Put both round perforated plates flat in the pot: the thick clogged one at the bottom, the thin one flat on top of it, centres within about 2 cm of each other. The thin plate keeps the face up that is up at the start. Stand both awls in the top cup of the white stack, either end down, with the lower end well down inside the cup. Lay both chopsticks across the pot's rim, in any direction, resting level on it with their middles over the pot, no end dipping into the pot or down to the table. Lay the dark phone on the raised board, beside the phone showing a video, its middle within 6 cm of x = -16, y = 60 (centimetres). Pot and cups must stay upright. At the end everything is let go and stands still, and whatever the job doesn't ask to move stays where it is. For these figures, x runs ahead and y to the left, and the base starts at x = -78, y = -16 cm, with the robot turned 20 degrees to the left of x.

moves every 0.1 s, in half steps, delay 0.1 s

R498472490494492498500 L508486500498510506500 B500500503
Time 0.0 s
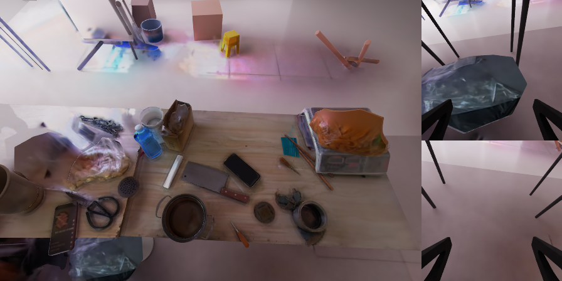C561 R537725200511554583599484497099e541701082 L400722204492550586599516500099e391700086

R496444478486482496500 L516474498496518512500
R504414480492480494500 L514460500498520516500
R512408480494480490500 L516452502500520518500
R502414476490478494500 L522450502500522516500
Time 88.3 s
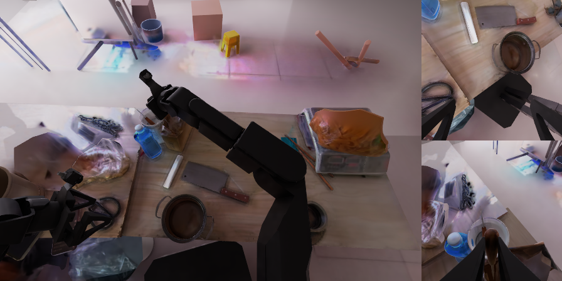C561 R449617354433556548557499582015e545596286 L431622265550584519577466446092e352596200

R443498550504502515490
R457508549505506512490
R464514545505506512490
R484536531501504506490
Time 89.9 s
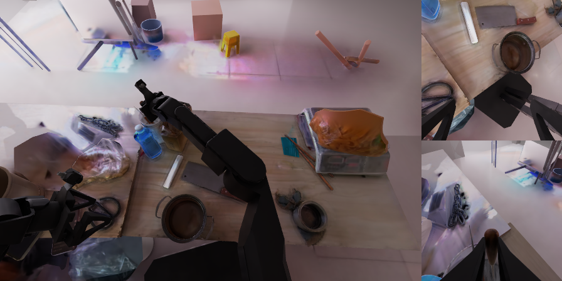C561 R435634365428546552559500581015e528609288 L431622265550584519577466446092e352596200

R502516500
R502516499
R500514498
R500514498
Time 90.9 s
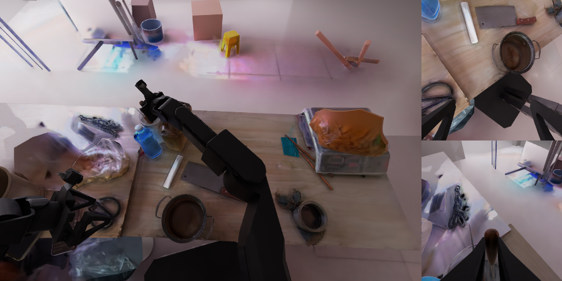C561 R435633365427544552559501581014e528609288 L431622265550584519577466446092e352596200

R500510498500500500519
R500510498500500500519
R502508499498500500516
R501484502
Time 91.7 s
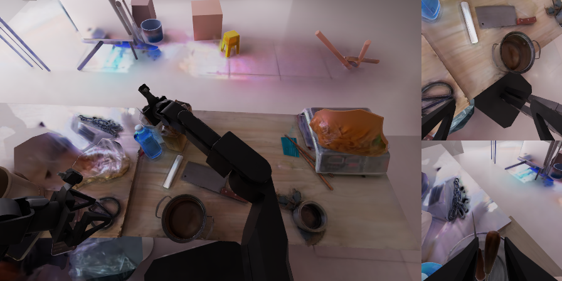C561 R440636362430548552560501580031e534611288 L431622265550584519577466446092e352596200

R561408451505498505500
R555436452503498505500
R531466466e549506491
R538480472500500502500e549512491
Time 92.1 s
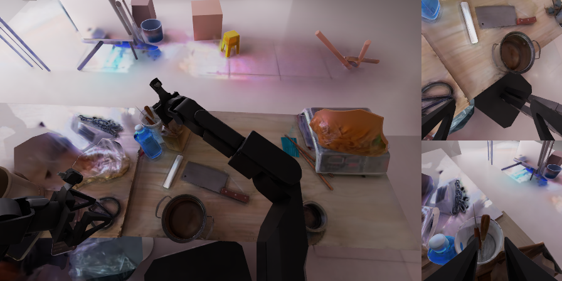C561 R453624356431548554561500579031e551607286 L431622265550584519577466446092e352596200

R552492473498504501500
R572516468497506497500
R580514474496508499500
R570506468496504499500
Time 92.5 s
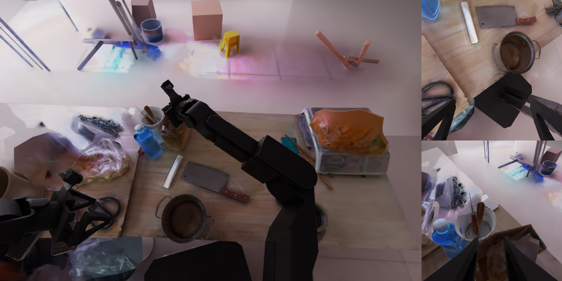C561 R464624352433549556565501576031e562609284 L431622265550584519577466446092e352596200

R566504465496504499500
R566506465496506499500e562522474
R568510465494506501500e563524470
R567510469496506501500
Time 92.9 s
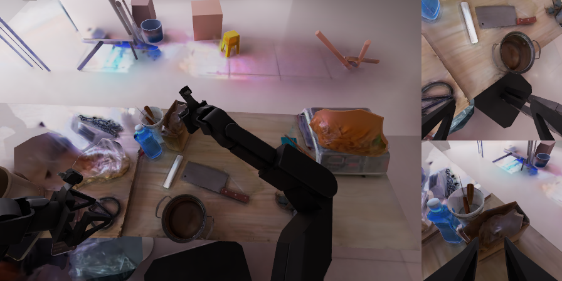C561 R478626347437553558569502573031e574611279 L431622265550584519577466446092e352596200

R571506470496506499500
R571504470496506499500
R570508468494506499500
R570510468494506499500
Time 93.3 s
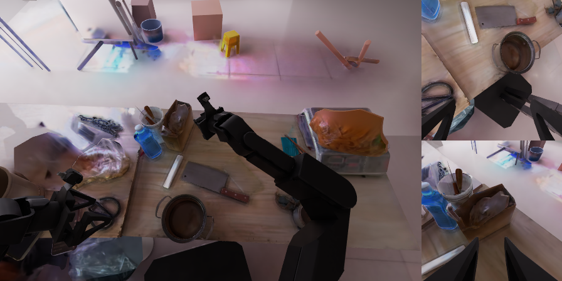C561 R492628343442555560573502568031e585613273 L431622265550584519577466446092e352596200

R570508468496506499500
R571508470496508499500e554514456
R570510468494508499500e550514455
R567510469496506499500
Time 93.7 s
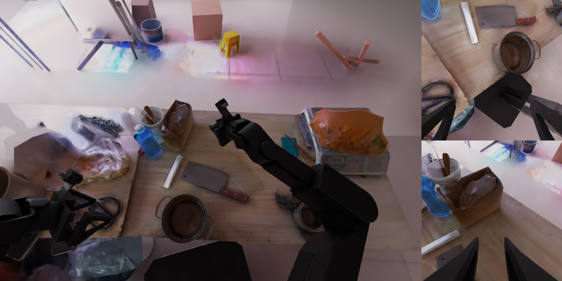C561 R506631338446559561577503564031e595614265 L431622265550584519577466446092e352596200

R571506470496508499500
R575506471496508499500
R569508469496506499500
R569512469494508499500
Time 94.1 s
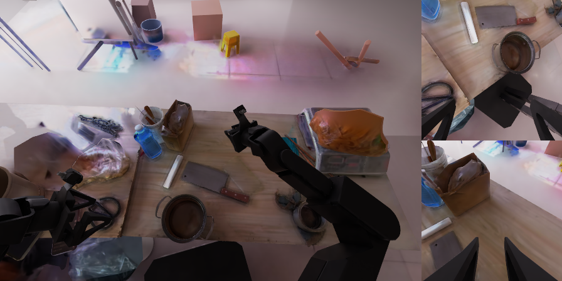C561 R520633333451561562580504559031e604614256 L431622265550584519577466446092e352596200

R569512469494508499500
R569514469496506499500
R571516470497508497500
R571518470495510497500e535496443
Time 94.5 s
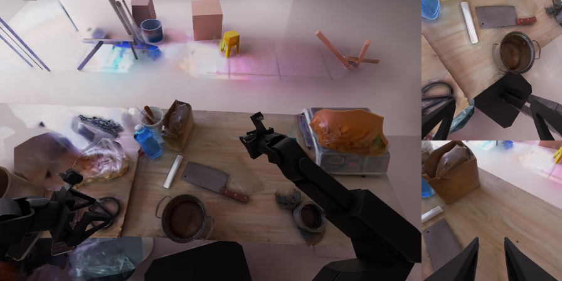C561 R534636329456564563584504555031e612612245 L431622265550584519577466446092e352596200

R565518469494508499500e530494444
R565518470494506499500
R571516472496508499500
R572516474496510499500
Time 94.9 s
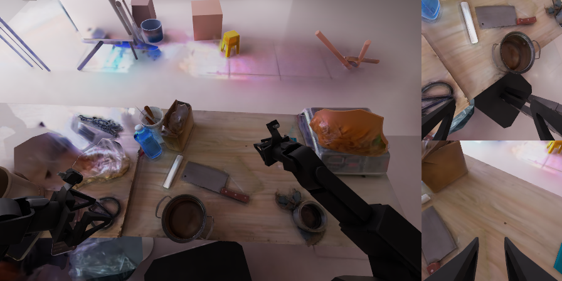C561 R547641324461567563587504550031e618610235 L431622265550584519577466446092e352596200

R571522470493508496500
R567522471494508499500
R573522472494510499500
R577528471491510496500
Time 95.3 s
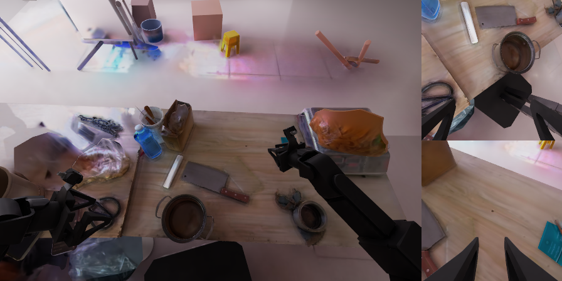C561 R560643319465568564589503546031e621606224 L431622265550584519577466446092e352596200

R578526474493510496500
R579526478494512499500
R586528476492514498500
R586528476490514498500
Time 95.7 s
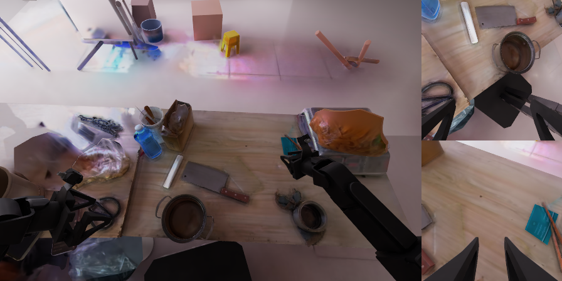C561 R573648314469571563591503542031e623601215 L431622265550584519577466446092e352596200

R586526478493514496500
R586526478495514497500
R584526475493514496500
R587526474492514498500
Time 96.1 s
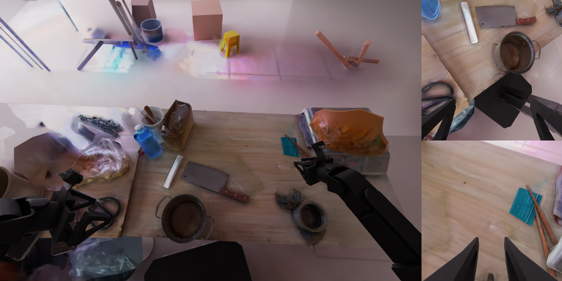C561 R586652310474574562593502537031e624596209 L431622265550584519577466446092e352596200

R584524475494514499500
R589524474493514496500e494466482
R589522474493514496500e493468486
R590520477493514496496
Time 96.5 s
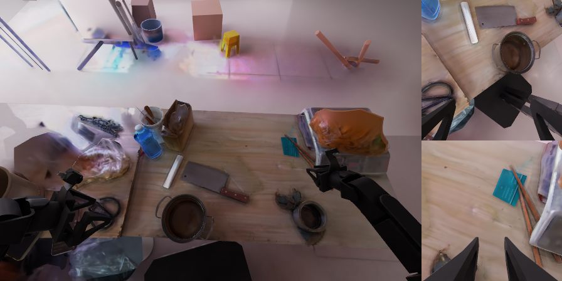C561 R600658304479577560595502531031e623592205 L431622265550584519577466446092e352596200

R587510482497514497500
R589520474495516497500
R587524472495514497500
R585528480495512497500
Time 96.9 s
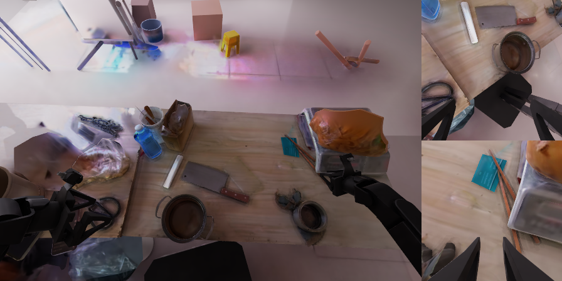C561 R613661301483579559596501526027e622589204 L431622265550584519577466446092e352596200

R583532487495512497500
R572536499497510497500
R556538507499508498500
R538540513
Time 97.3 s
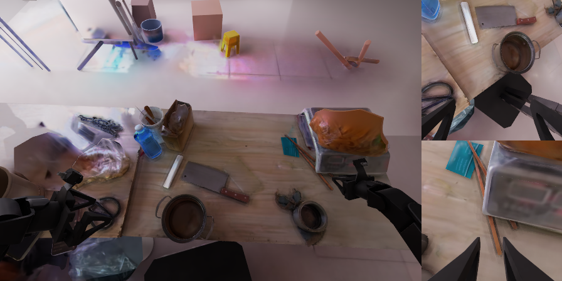C561 R626666299488580559598500521027e622589205 L431622265550584519577466446092e352596200

R528536511
R527528509
R523522508
R519520505
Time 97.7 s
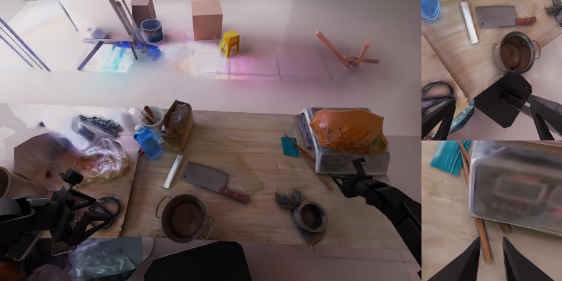C561 R630671301488580559598500520027e623592209 L431622265550584519577466446092e352596200

R517518504
R516518504
R516518504
R515518506
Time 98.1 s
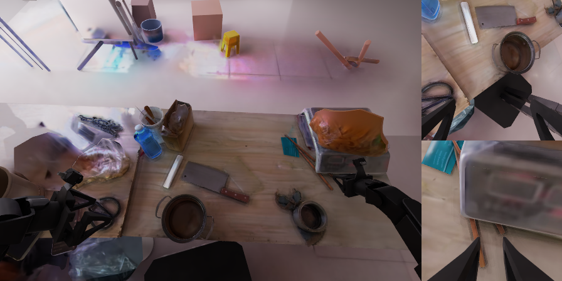C561 R632674303488580559598500519027e623594211 L431622265550584519577466446092e352596200

R512514503
R508510502
R507506498
R507506498
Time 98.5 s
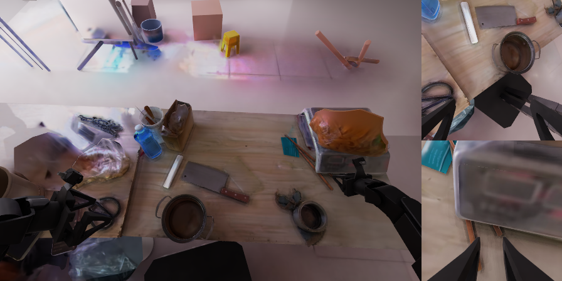C561 R633675303488580559598500519027e623595213 L431622265550584519577466446092e352596200

R507506498
R504506499
R502506499
hold
hold
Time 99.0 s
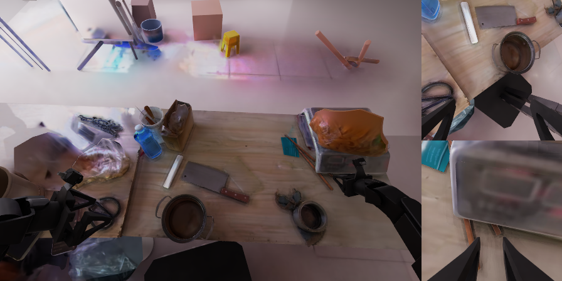C561 R634676303488580559598500519027e623595213 L431622265550584519577466446092e352596200

hold
hold
R501504504
R504508507
R504510507
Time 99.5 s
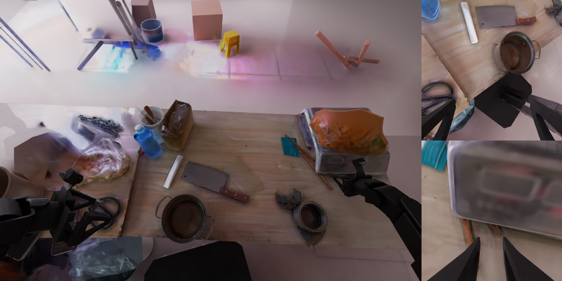C561 R634676303489580559598500519027e623595214 L431622265550584519577466446092e352596200

R505510505
R507510504
R505510505
R503512505
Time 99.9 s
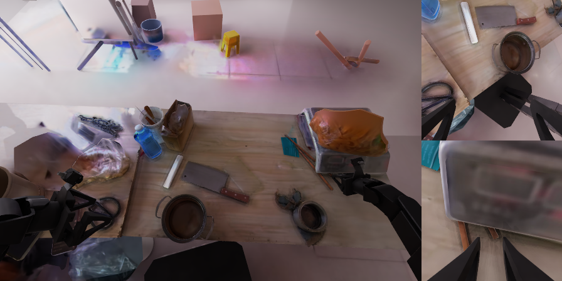C561 R635678305489580559598500519027e623597215 L431622265550584519577466446092e352596200

R501514502
R502512500
R502512500
R500512502
